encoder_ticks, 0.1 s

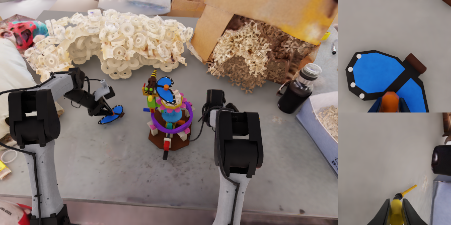R joints 4 128 78 -1 44 -41, 513 -315 33, 49 -67 -56, 22 -52 82, 12. L joints 12 135 107 -59 38 67, 471 225 38, 16 -59 -79, -85 -49 20, 16. Camera -48 -95 761, 60 7 -80, 12 -99 0
2092,3501,2932,2032,2553,1580,12,2185,3586,3261,1376,2481,2813,16

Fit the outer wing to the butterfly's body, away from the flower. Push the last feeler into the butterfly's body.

2136,3347,2848,1900,2605,1409,0,2148,3491,3285,1307,2436,2708,0
